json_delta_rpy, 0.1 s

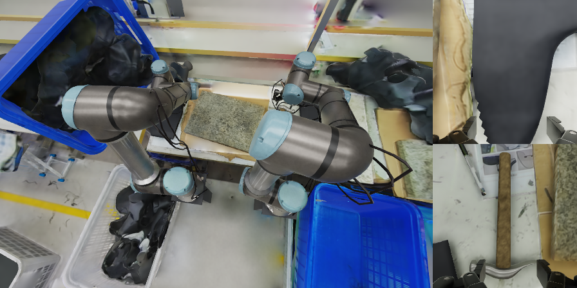R 477 -214 107, -1 0 -100, 18 98 0, 68. L 480 394 23, 0 0 -100, 9 100 0, 88. Camera -93 -3 981, 33 12 -94, 14 -99 -8

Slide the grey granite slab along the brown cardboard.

{"right": {"position": {"x": 8.6, "y": 24.8, "z": -2.1}, "grip": 1.00}, "left": {"position": {"x": 0.1, "y": 0.0, "z": 17.8}}}
